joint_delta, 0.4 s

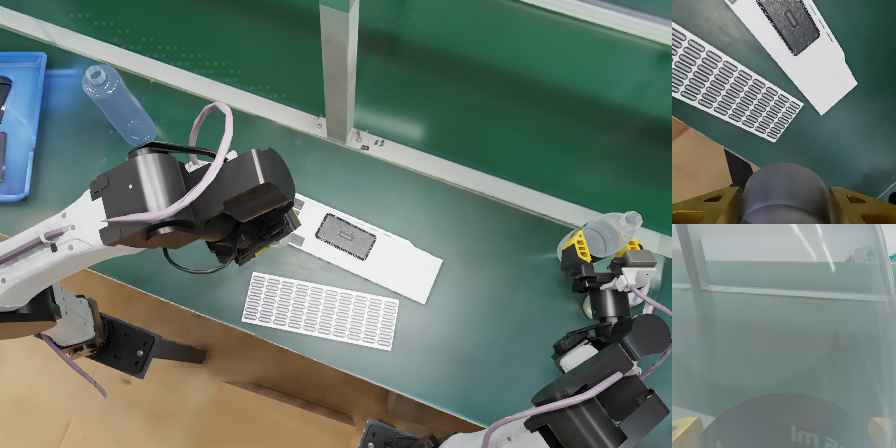R joints -36 123 48 72 -57 -1, 444 -452 116, 93 36 -2, 36 -93 -4, 62. L joints -51 100 121 -90 1 -100, 224 21 307, 23 -29 -93, 71 -60 36, 32. Camera 74 -122 1031, 25 9 -96, 35 -94 0

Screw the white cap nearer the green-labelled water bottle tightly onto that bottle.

R526379439452504480495 L500500500500500500468
